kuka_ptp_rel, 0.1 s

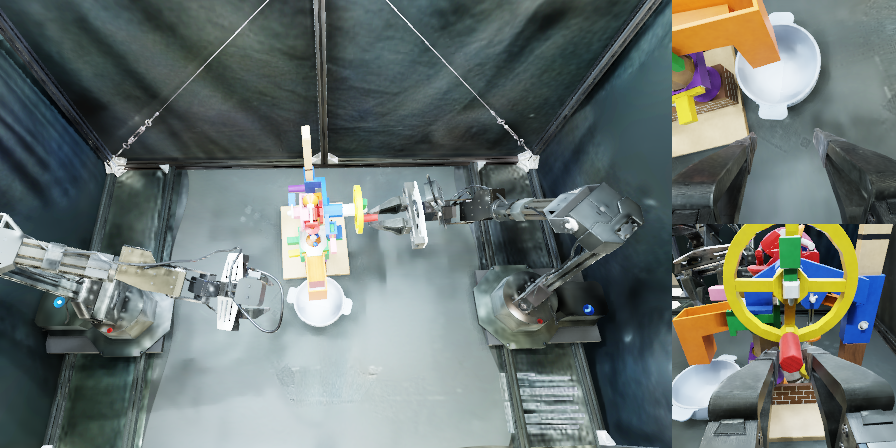R joints -53 2 56 121 74 -152, 161 -110 196, -7 100 2, 100 7 -1, 16. L joints -5 -22 49 19 24 -9, 0 124 144, 8 -65 -76, -97 12 -20, 44. Camera -251 -6 1043, 43 -2 -90, -2 -100 2

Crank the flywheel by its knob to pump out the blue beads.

R: PTP_REL {A1 1.09, A2 -1.65, A3 0.89, A4 0.79, A5 -0.88, A6 0.36}
R: GRIP(7.8)
L: GRIP(44.9)
